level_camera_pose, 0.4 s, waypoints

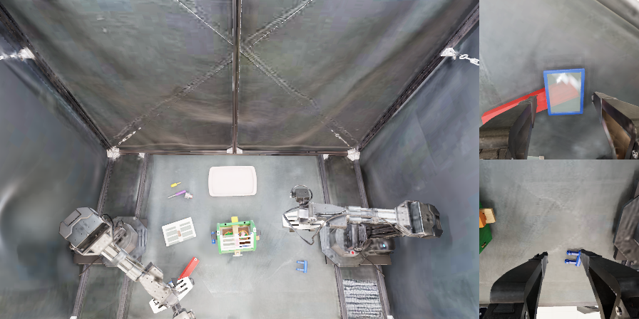R 251 1075 235, 0 100 0, 100 0 1, 35. L -213 1190 11, 0 100 0, -83 0 -56, 61. Camera 1243, 2 90 44, 100 -3 0
R563769309500600500600500501035 L447797253500600500417500444061

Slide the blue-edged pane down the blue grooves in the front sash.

L447805252500600500417500444062
